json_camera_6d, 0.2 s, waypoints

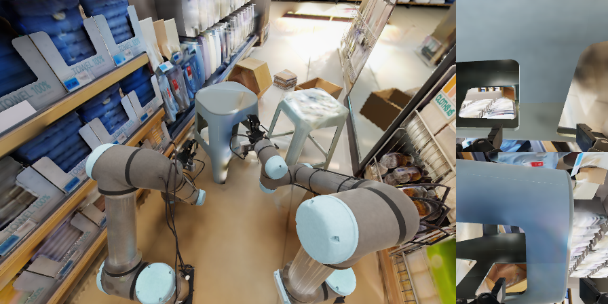R 97 -137 876, -25 -65 71, -4 -73 -68, 88. L -188 -32 1050, 38 -55 74, -10 77 63, 87. Camera 969, -1 -68 -73
{"right": {"position": [0.097, -0.137, 0.876], "rotation": [-0.967, 0.199, -0.158, -0.039, -0.731, -0.681], "gripper": 0.088}, "left": {"position": [-0.188, -0.032, 1.050], "rotation": [0.920, 0.312, -0.237, -0.100, 0.773, 0.627], "gripper": 0.087}}

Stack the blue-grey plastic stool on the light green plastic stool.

{"right": {"position": [0.091, -0.141, 0.874], "rotation": [-0.965, 0.199, -0.171, -0.024, -0.716, -0.697], "gripper": 0.087}, "left": {"position": [-0.187, -0.032, 1.055], "rotation": [0.924, 0.294, -0.246, -0.078, 0.772, 0.631], "gripper": 0.087}}
